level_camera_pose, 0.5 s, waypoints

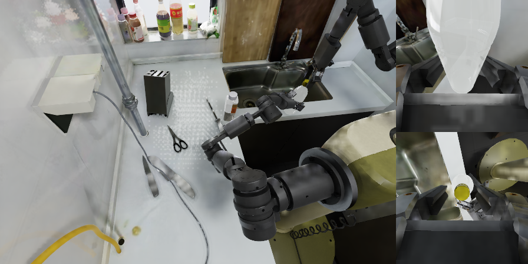R 519 590 698, 0 100 -1, -13 -1 -99, 53. L 516 715 696, 75 46 47, 54 0 -84, 62. Camera 1008, 0 82 57, 100 0 0
R630648425500600499487499401053 L629679424575546547554500416062

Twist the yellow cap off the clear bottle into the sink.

R630649425500600499488499401013 L629679424575546547554500416022
